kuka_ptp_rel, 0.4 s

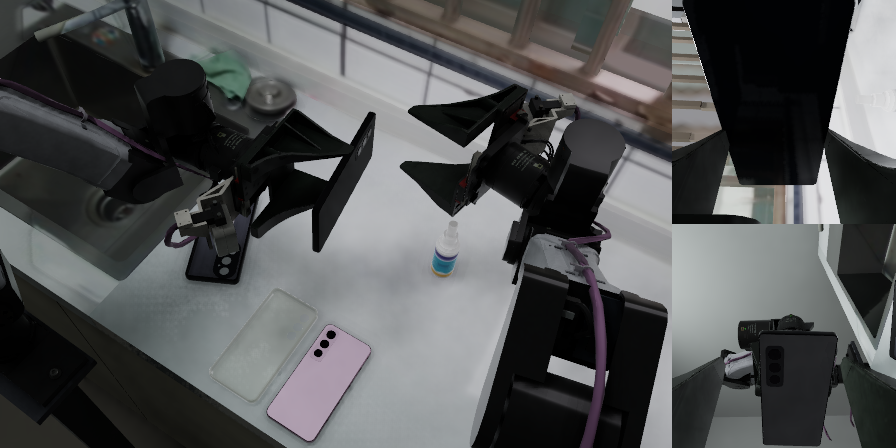R joints 13 114 70 43 -67 91, 408 -44 233, 19 98 -1, -3 0 -100, 87. L joints -26 93 40 54 60 87, 320 10 222, 8 -100 1, -4 -1 -100, 70. Camera -59 -235 769, 48 31 -82, 55 -84 0

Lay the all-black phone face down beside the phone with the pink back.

R: PTP_REL {A1 1.05, A2 1.31, A3 -1.18, A4 2.77, A5 0.07, A6 0.42}
R: GRIP(86.8)
L: PTP_REL {A1 -0.01, A2 0.12, A3 -0.17, A4 0.46, A5 -0.06, A6 -0.90}
L: GRIP(29.7)
